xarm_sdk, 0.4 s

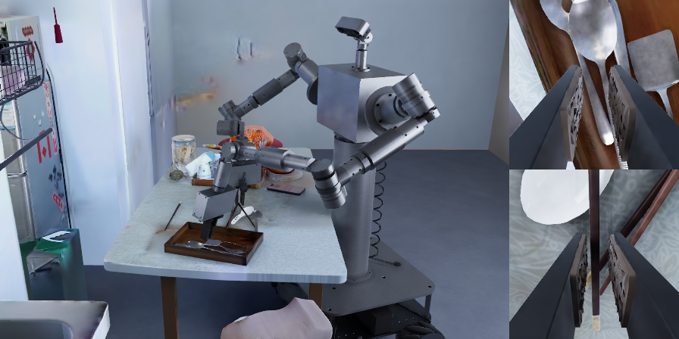R 353 -152 39, 1 -11 -99, 100 1 1, 14. L 553 117 61, 23 -9 -97, -81 -56 -14, 16. Camera 936 1614 847, -32 -88 -34, -94 34 0
right.set_servo_cartesian([352.9, -151.9, 39.4, 179.6, 6.4, 90.6])
right.set_gripper_position(149)
left.set_servo_cartesian([552.6, 117.0, 61.5, -171.8, -11.9, -57.0])
left.set_gripper_position(179)

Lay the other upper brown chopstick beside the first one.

right.set_servo_cartesian([352.5, -152.1, 28.4, 179.7, 6.4, 90.6])
right.set_gripper_position(151)
left.set_servo_cartesian([552.6, 117.1, 61.3, -171.8, -11.9, -57.0])
left.set_gripper_position(178)
